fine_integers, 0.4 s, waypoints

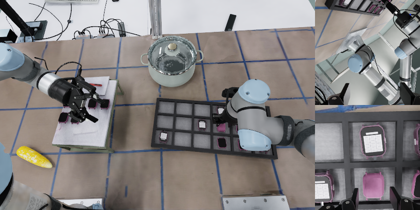R 409 -287 59, 0 0 -100, -13 -99 0, 49. L 404 197 274, -49 -86 -18, 58 -47 67, 75. Camera 178 -25 813, 41 4 -91, -2 -100 -5
40875,-28748,5856,31306,-2041,48,4922,40431,19724,27443,18303,2861,-9635,7469

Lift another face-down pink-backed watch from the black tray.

40885,-28749,5866,31301,-2040,44,4948,43810,12958,30037,14350,6190,-12682,7454
